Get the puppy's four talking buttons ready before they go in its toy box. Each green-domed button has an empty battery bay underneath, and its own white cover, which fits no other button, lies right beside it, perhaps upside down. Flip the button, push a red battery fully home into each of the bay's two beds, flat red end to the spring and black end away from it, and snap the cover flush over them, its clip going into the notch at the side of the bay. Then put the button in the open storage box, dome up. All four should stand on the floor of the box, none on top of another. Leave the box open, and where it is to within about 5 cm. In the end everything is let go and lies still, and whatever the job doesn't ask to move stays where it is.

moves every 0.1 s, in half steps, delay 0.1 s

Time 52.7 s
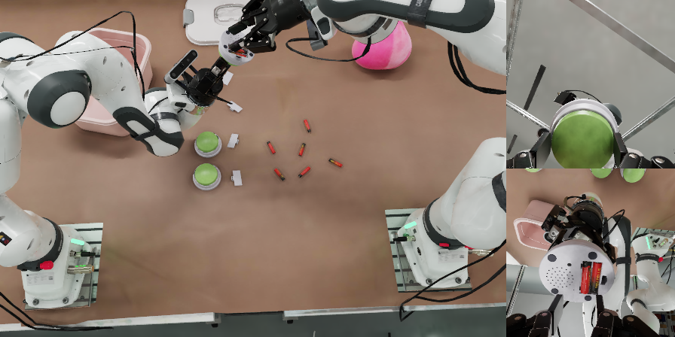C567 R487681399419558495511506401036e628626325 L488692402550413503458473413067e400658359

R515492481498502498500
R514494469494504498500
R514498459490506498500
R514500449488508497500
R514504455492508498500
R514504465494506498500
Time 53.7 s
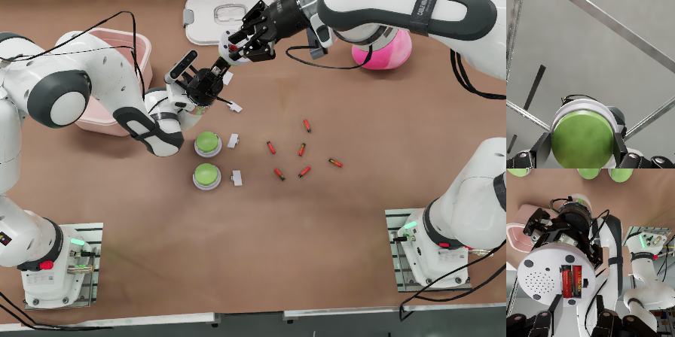C567 R487683394419559493509500400036e629627323 L488692402550413503458473413067e400658359

R497514484
R495516484
R493518486
R491520488
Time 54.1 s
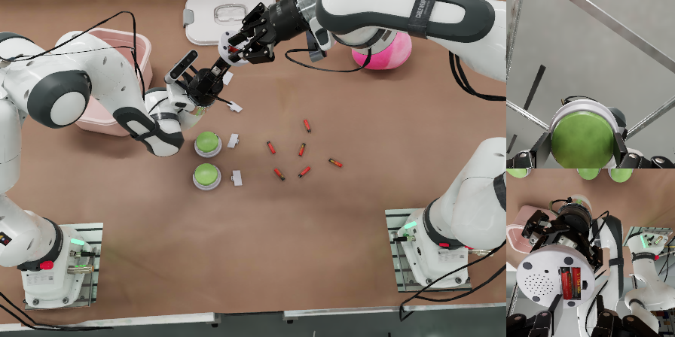C567 R487684394419559494508500400036e629627323 L488692401550413503458473413067e400658359

R491520488
R491520488
R491520488
R491520488 L500496502
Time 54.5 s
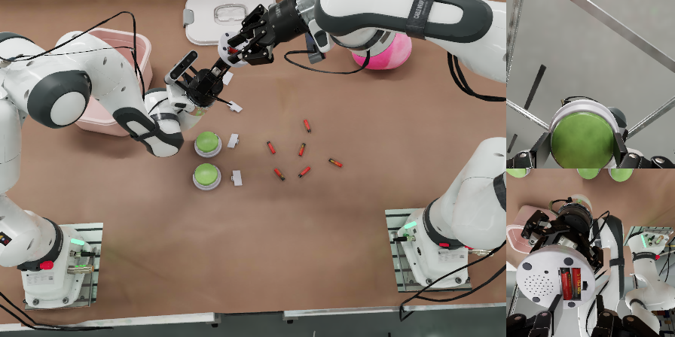C567 R486685394419558494508500400036e629626323 L488693401550413503458473413067e400658359

R491518488 L500496504
R493518486 L500496504
R493516486 L500496504
R495512486 L500496502
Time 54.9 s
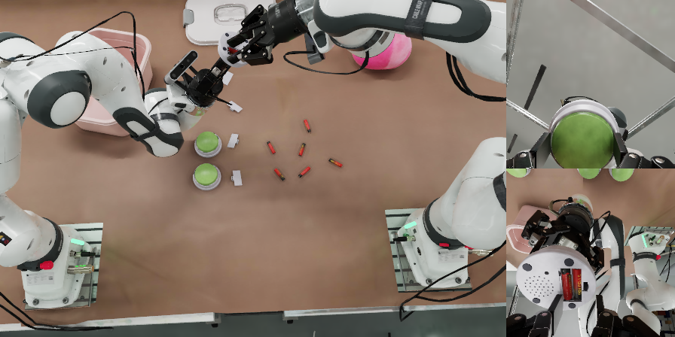C567 R486685394419558494507500400036e629626324 L488693401550413503458473413067e400658359

R501500486 L500496502
R507486484
R513474485
R517462485
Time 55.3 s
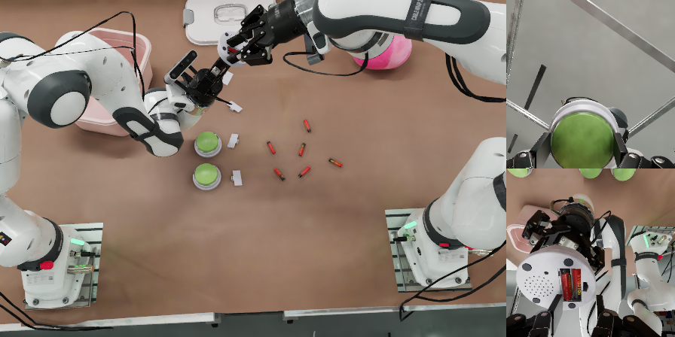C567 R486685394419558495506501400036e629626323 L488693401550414503458473413067e400658359

R517462487
R519464487
R516472491 L502508502
R516478495 L502508502
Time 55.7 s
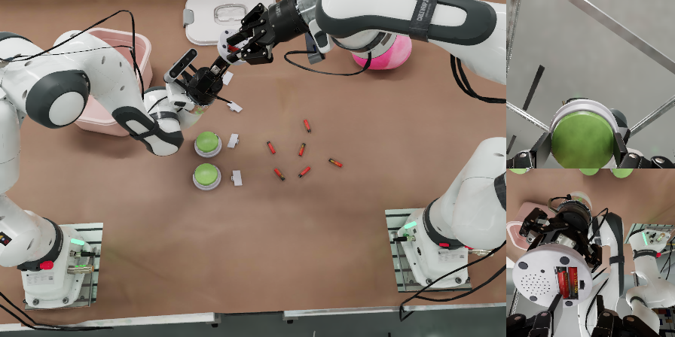C567 R486682393418557495507501400036e630627323 L488691401550413502458474413067e400658358

R516482497 L502508502
R516484499 L502508502
R516484499 L502508502
R514482499 L500508502
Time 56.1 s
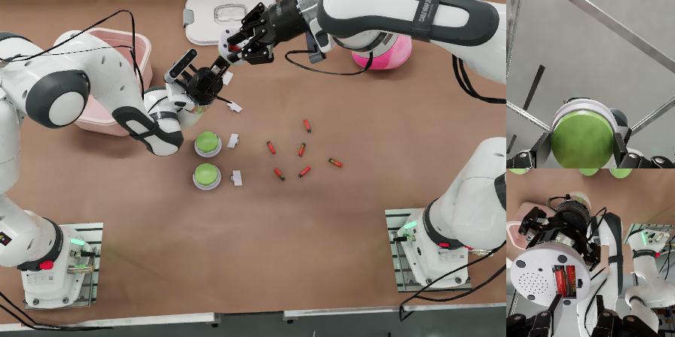C567 R486682393419558495507501400036e630627322 L488691401550413503458474413067e400658358

R510484500 L500506502
R506490500 L500506502
R502496502 L500506502
L500504502
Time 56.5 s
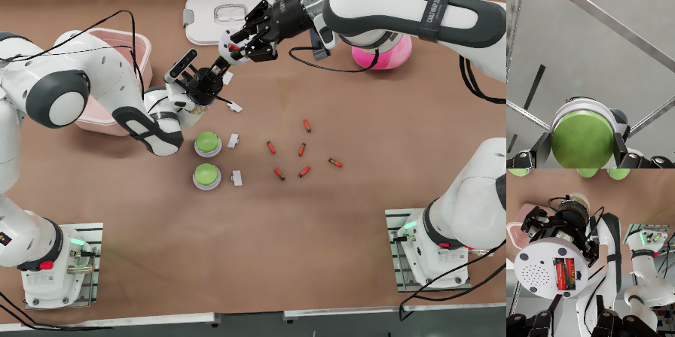C567 R488679392419558495507500400036e632627321 L488692401550414503459473413067e400658358

R498504502
R498504502
R498504502
R498504502
